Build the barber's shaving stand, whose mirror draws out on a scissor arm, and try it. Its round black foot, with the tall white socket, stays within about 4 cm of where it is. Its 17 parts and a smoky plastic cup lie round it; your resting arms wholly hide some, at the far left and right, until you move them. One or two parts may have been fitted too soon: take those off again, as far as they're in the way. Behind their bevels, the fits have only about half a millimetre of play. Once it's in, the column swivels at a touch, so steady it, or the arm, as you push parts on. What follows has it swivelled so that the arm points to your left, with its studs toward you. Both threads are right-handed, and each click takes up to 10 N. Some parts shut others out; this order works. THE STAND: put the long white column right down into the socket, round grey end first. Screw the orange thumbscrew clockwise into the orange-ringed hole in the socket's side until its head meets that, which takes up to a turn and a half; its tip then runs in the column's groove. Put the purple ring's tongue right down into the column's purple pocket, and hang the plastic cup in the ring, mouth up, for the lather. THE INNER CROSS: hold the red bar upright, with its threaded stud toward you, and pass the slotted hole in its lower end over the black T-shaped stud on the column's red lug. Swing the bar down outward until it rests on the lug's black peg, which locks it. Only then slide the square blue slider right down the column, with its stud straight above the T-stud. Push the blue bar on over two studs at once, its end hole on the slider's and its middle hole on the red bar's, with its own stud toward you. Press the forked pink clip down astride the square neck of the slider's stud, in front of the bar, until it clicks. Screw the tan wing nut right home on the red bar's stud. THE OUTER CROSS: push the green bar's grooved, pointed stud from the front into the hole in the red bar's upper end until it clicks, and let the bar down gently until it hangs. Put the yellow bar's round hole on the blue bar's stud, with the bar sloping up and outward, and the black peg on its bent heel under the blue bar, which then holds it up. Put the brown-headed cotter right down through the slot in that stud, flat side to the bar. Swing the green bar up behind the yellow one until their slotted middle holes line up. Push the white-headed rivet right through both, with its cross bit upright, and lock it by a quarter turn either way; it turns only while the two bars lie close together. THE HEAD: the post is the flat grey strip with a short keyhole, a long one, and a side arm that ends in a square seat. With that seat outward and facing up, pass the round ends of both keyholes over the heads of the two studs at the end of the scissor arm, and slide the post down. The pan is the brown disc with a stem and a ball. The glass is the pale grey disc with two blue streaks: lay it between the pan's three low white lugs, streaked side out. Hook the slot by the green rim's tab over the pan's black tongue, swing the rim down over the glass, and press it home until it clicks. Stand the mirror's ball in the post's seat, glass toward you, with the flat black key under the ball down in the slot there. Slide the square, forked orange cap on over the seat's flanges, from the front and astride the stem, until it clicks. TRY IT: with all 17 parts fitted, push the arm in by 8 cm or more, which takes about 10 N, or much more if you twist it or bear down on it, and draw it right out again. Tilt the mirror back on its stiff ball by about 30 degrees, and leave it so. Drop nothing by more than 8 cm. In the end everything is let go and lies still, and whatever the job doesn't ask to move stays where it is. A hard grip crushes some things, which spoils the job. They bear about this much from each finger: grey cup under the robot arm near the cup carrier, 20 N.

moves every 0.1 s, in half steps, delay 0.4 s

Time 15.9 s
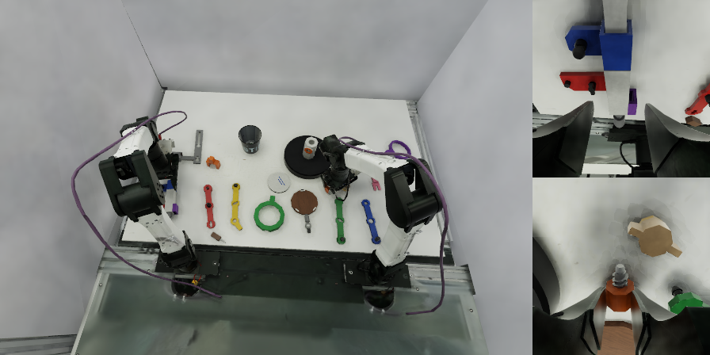C562 R557728366519597513552502414025 L412716359501600493599500511053

R506502504
R506502502
R506502504 L500520498
R506502502 L500536498
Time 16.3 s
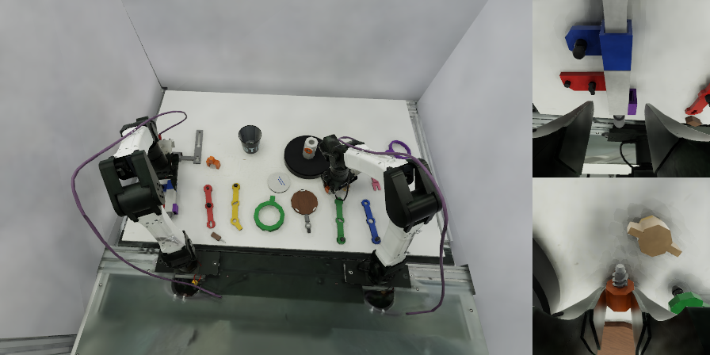C562 R558728366519597513551501414025 L412716359501600493599500511053

R506502504 L500548496
R506502504 L500548500
R506502504 L498544504
R506502504 L498542504
R506502504 L500536502
R506502504 L500536498
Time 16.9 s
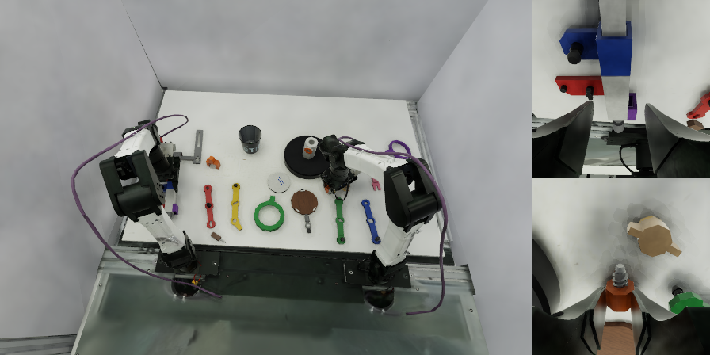C562 R558728366520597513551501414025 L412719358501600493599500511053

R506502504 L502536496
R506502504 L502538494494500498500
R506502504 L502540494494500496500
R506502502 L502534496494500498500
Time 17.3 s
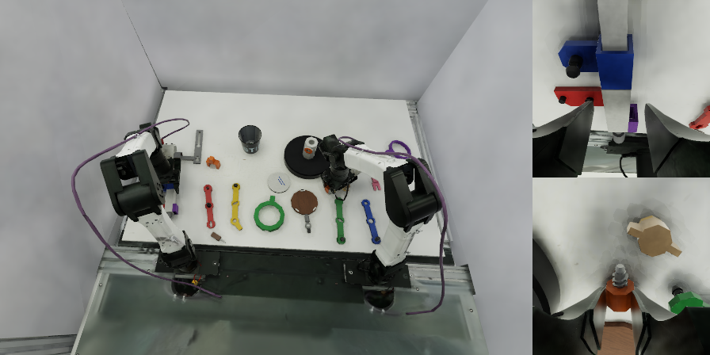C562 R558728366520597513551501414025 L412722359500600495599500511053

R506502504 L502528496494500498500
R506502504 L502522496494502498500
R506502504 L502520494494500498500
R506502502 L502520492494500496500
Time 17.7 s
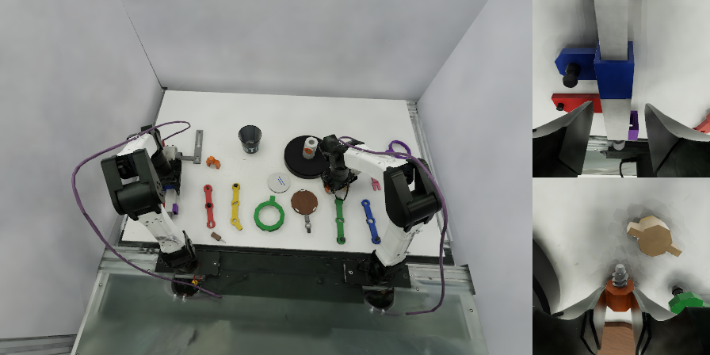C562 R558728366520597513551501414025 L412725359500600495599500511053

R506502504 L502518492494500496500
R506502504 L502516492494500496500
R506502504 L502510496
R506502504
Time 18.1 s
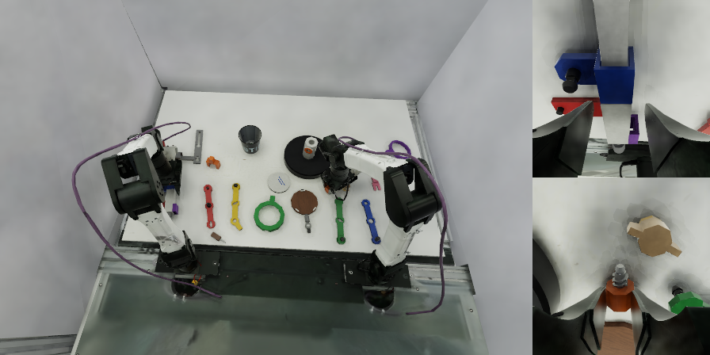C562 R558728366520597513551501414025 L412726359500600496599501511053

R506502504
R506502502 L500498500500502500460
R506502502 L500498500500502500460
R506502502 L500498500500500500460
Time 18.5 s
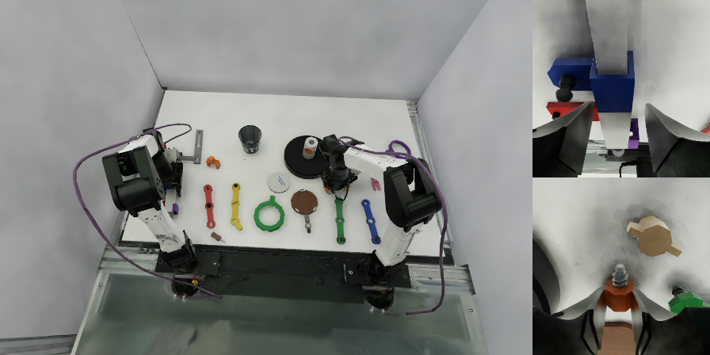C562 R558728366520597513551501414025 L412728358501600493599500511053

R506502504 L500498500500500500473
R506502504 L500500500500500500473
R506502504 L500500500500500500473
R506502502
